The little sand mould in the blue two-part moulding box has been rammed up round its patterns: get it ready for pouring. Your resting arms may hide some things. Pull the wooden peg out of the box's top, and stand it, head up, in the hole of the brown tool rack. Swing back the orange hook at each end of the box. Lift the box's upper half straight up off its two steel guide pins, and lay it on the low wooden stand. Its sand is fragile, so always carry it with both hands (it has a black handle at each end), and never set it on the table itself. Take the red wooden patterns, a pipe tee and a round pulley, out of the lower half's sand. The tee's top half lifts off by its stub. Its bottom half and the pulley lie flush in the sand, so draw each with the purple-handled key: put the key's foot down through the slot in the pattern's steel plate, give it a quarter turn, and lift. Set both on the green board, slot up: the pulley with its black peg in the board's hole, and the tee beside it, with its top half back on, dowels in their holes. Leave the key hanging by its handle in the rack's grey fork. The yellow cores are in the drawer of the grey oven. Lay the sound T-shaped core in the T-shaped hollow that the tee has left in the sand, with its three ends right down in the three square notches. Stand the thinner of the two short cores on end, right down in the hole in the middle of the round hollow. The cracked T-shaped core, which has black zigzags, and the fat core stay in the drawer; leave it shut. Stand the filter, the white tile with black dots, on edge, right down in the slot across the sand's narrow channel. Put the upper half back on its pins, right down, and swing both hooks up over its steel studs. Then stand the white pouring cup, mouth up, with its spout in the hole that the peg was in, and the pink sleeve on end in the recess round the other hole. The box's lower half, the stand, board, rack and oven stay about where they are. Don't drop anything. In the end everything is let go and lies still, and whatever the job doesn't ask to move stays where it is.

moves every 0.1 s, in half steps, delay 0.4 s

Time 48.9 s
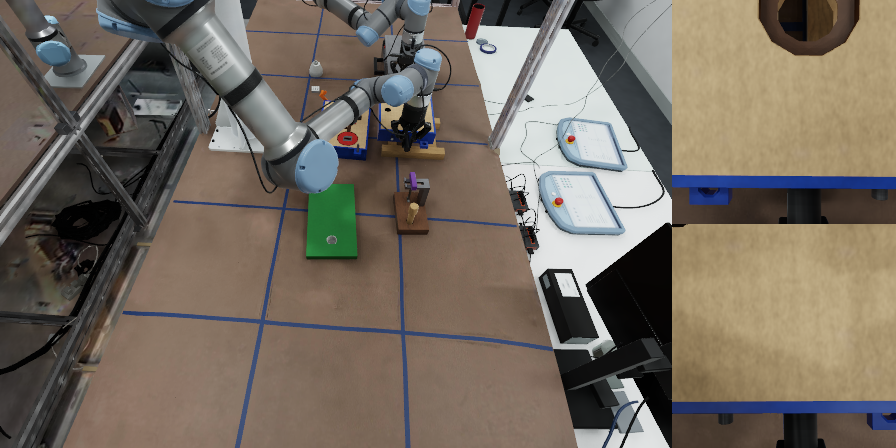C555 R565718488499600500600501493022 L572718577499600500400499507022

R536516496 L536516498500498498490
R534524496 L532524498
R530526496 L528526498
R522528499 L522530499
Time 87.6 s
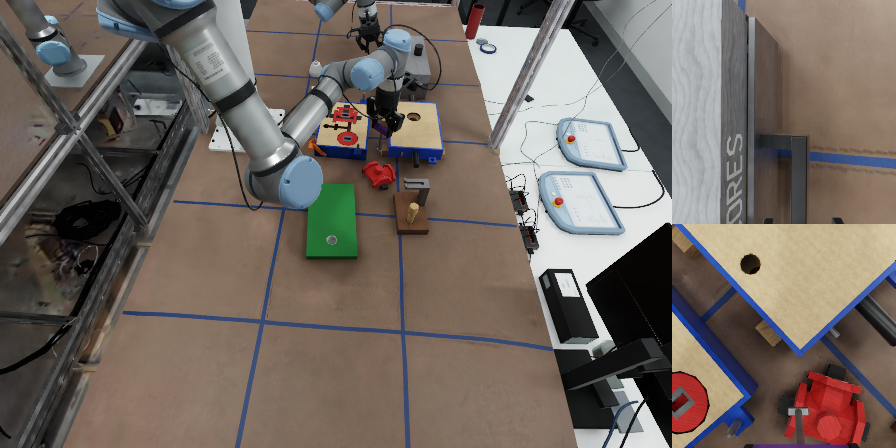C555 R540705490498600500570501429065 L545722640524597499403524503042

hold
hold
hold
R488508531500490500490
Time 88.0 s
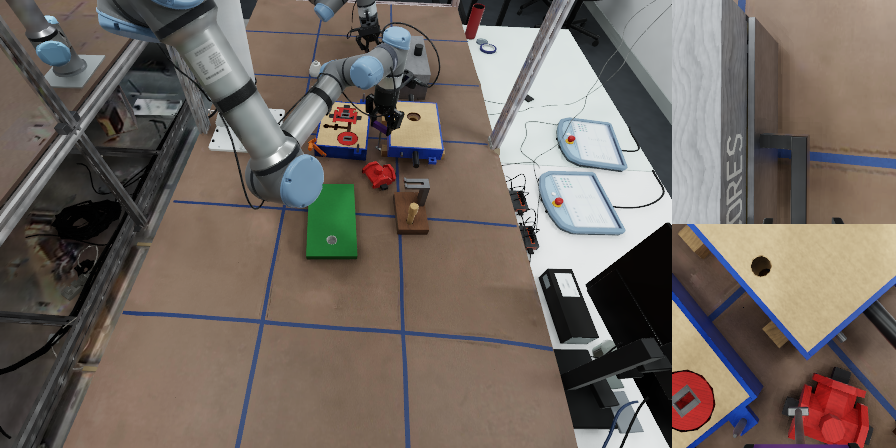C555 R540704491498600500572501430065 L545722640524597499403524503042

R453522611500462500490
R400536715498426500490
R407532699498432500490
R361532758498410498490
R389522696500432498490
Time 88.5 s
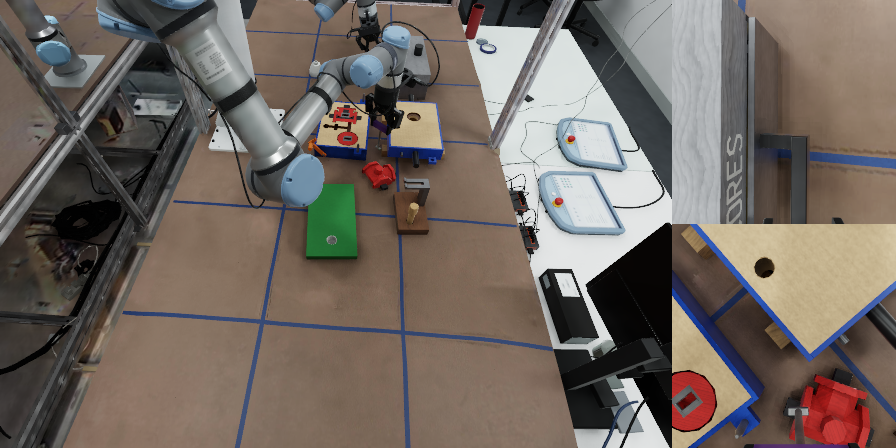C555 R539704493499600500574501433065 L545722640524597499403524503042

R363516720502422498490
R373508691502432500490
R402504645502448500490
R434500595500466500490
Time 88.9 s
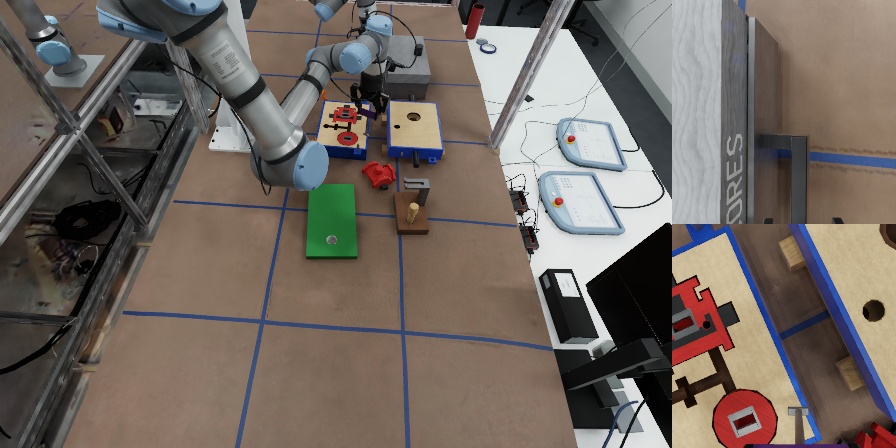C555 R526708521499600499592500460065 L545722640524597499403524503042

R463500551500482500490
R482500523500492500490
R491502511
R496502504
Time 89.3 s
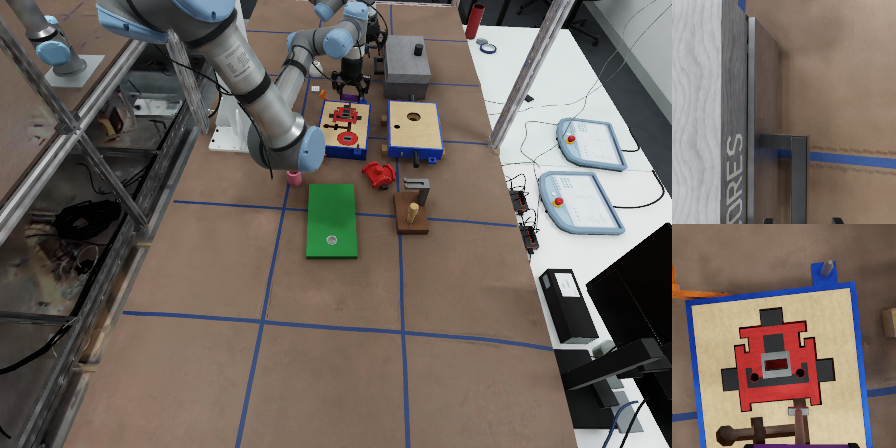C555 R513709542500600500599500485065 L545722640524597499403524503042

hold
hold
hold
hold
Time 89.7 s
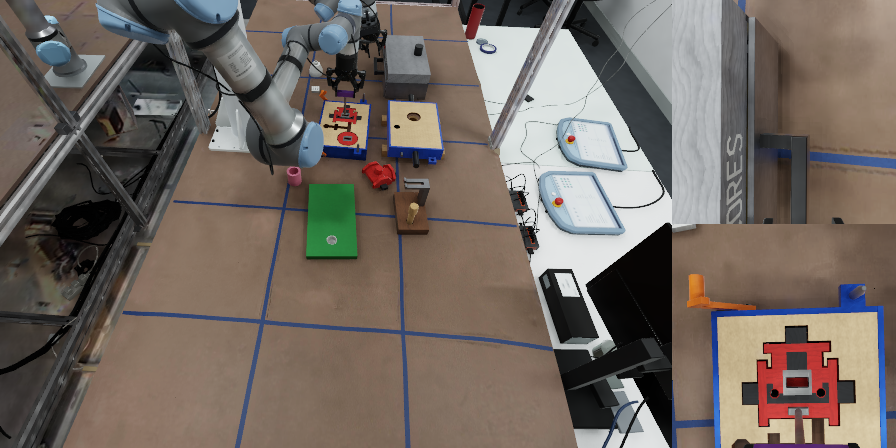C555 R510709545500600500599500488065 L545722640524597499403524503042

R502502504
R503506510
R505506514
R503508518
R503508520
R503508520
R503508518
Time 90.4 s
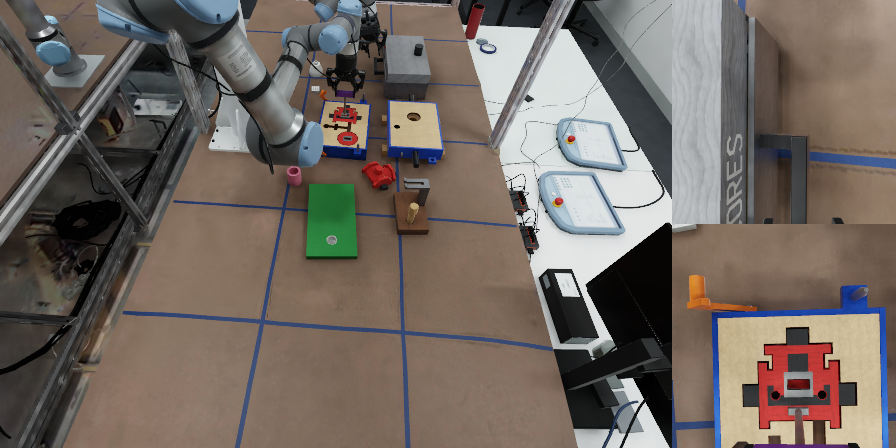C555 R510710545500600500599500488065 L545722640524597499403524503042

R503506516
R501506514
R501506514
R501506512
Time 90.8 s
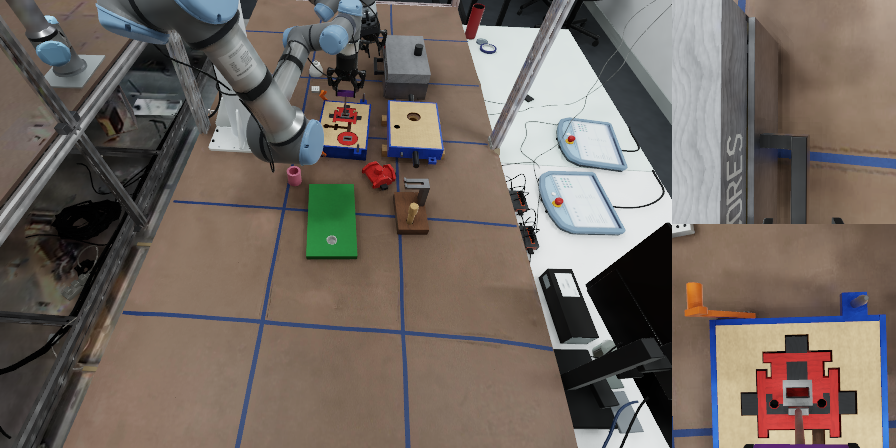C555 R511711548500600500599500488065 L545722640524597499403524503042

R501504512
R501504512
R501502508
R500504506
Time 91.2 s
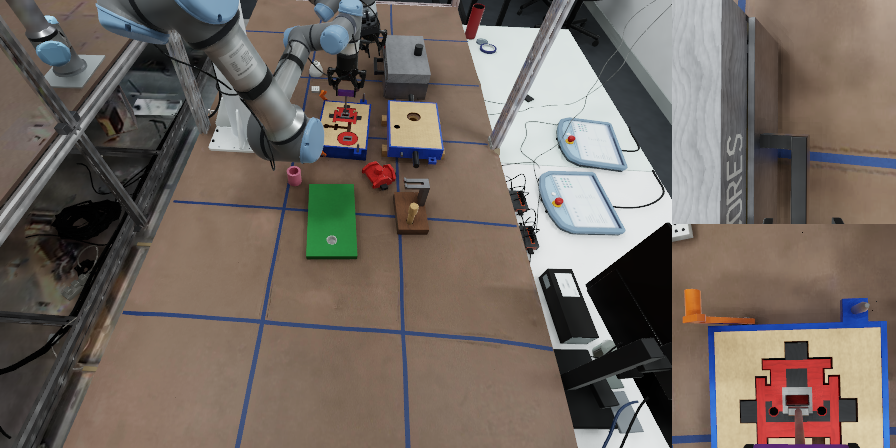C555 R511712549500600500599500488065 L545722640524597499403524503042

R500506504
R500506502
R500506502
R500506502
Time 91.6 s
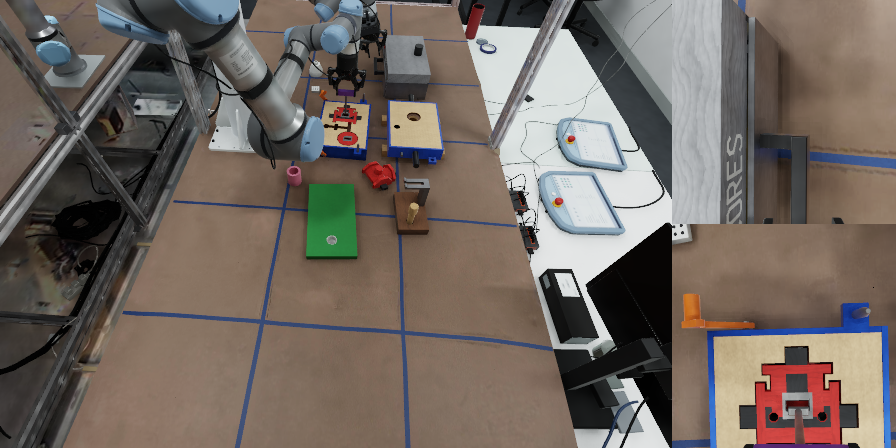C555 R511712550500600500599500488065 L545722640524597499403524503042

R500506500
R500508500
R500506500
R500508500
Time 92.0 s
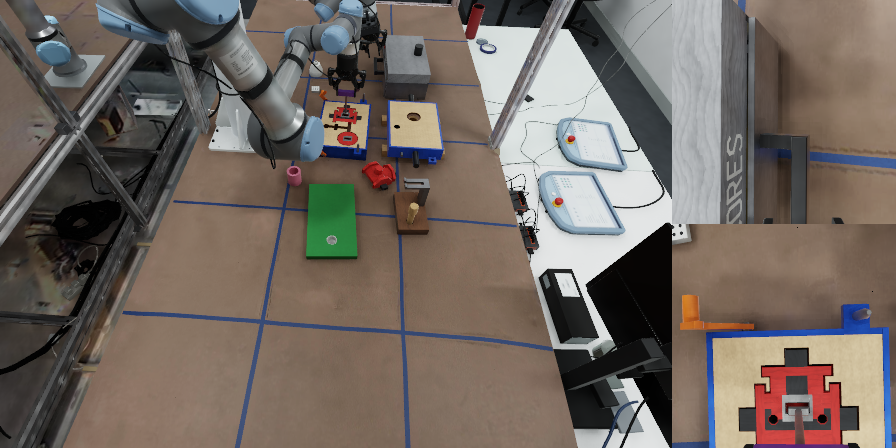C555 R511713551500600500599500488065 L545722640524597499403524503042

R500508498
R498510498
R498508498
R498508496
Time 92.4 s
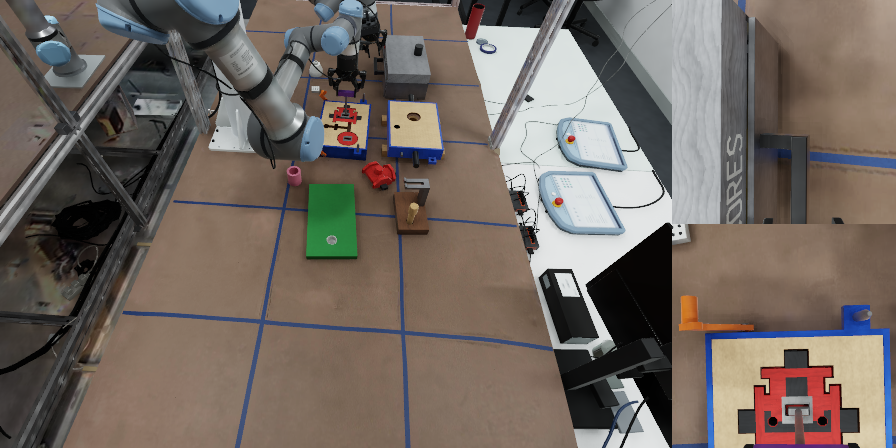C555 R511713551500600500599500488065 L545722640524597499403524503042

R500506496
R500506496
R500504496
R500504496
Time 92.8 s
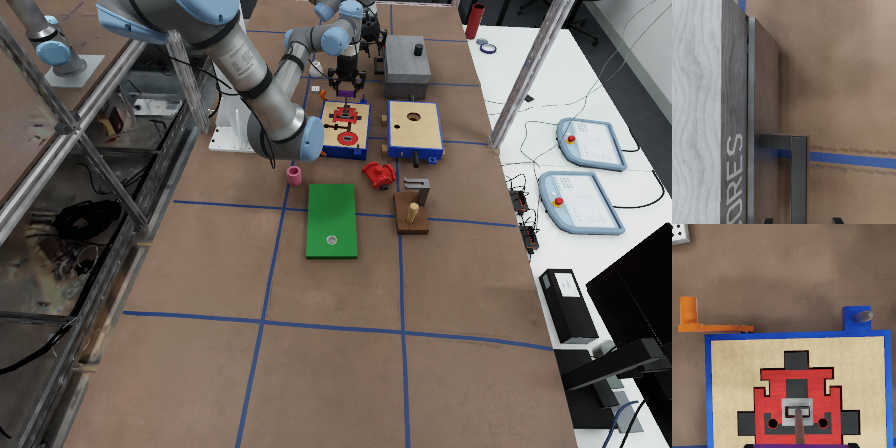C555 R511714551500600500599500488065 L545722640524597499403524503042

R500504496
hold
hold
hold
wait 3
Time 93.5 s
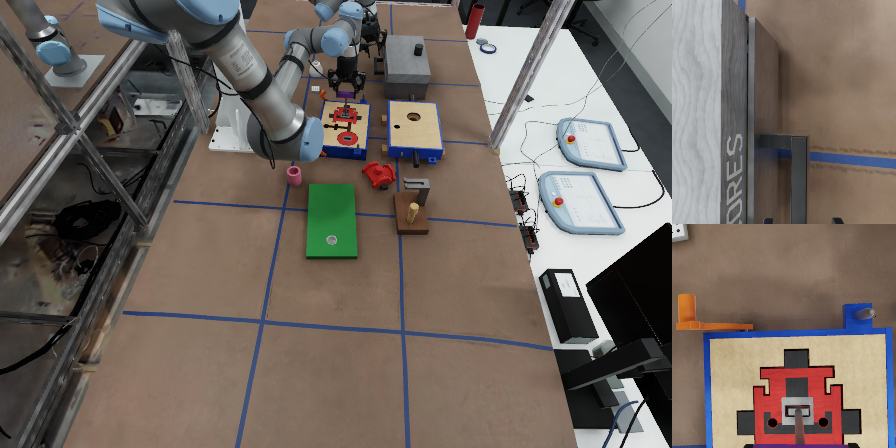C555 R511715551500600500599500488065 L545722640524597499403524503042

R500502502
R500504502
R500506502
R500506502
R500508500
R500508500
R500508500
R500508500
R500504500
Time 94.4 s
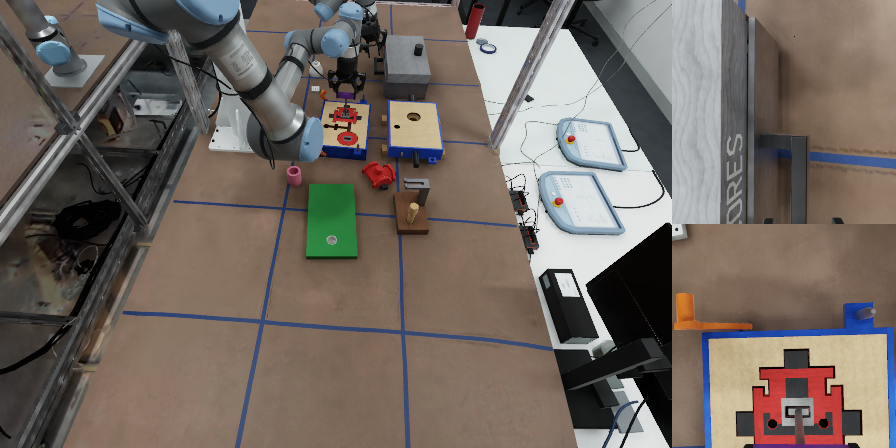C555 R511716551500600500599500488065 L545722640524597499403524503042

hold
R500502498500454500490
R500502498500410500490
R500502498500368500490
